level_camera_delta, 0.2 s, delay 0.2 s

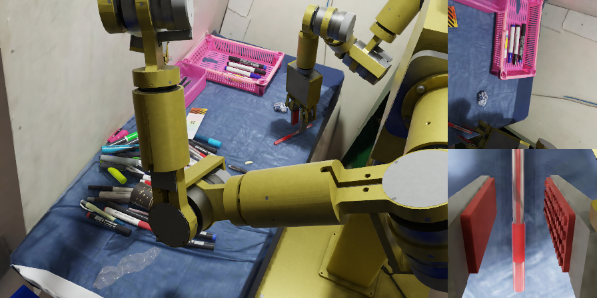R 218 822 846, 6 100 4, 55 0 -84, 27. L -112 456 730, 6 61 79, 16 -79 59, 82. Camera 865, 0 74 67, 100 0 0

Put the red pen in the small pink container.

R498509499500501499502 L500500500500500500501
